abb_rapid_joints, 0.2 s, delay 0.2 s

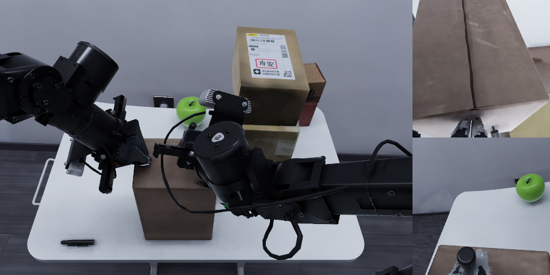R joints 68 78 44 7 39 46, 253 8 260, 84 39 -38, 20 -86 -46, 9. L joints -33 77 60 -48 20 -123, 232 85 223, 12 -51 -85, 99 -2 15, 0. Camera -120 -4 698, 65 -3 -76, -2 -100 2
T_ROB_R: MoveAbsJ [68.0,77.9,43.9,7.3,39.5,46.2], vmax, fine, tool0;
T_ROB_R: g_MoveTo 8.5;
T_ROB_L: MoveAbsJ [-33.1,76.8,60.3,-48.3,19.7,-122.9], vmax, fine, tool0;
T_ROB_L: g_MoveTo 0.0;

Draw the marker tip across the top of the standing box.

T_ROB_R: MoveAbsJ [73.6,76.3,42.5,1.3,42.7,50.4], vmax, fine, tool0;
T_ROB_R: g_MoveTo 0.0;
T_ROB_L: MoveAbsJ [-32.9,77.8,59.5,-49.3,17.2,-122.8], vmax, fine, tool0;
